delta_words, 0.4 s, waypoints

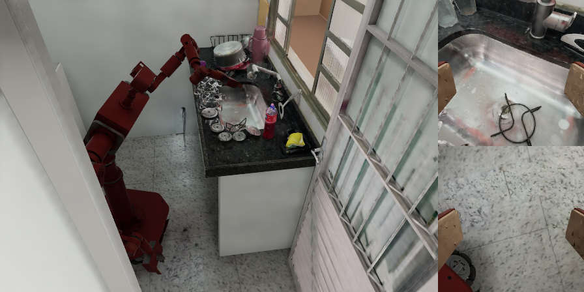R -320 1620 822, 30 95 -4, -14 0 -99, 74. L 104 971 1660, 66 56 50, 60 0 -80, 74. Base. Head 0 42. Camera 1161, 0 67 74, 100 0 0

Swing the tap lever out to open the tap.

R right 0 tipaway 0 L near 1 tipaway 0 B515488484 E500500
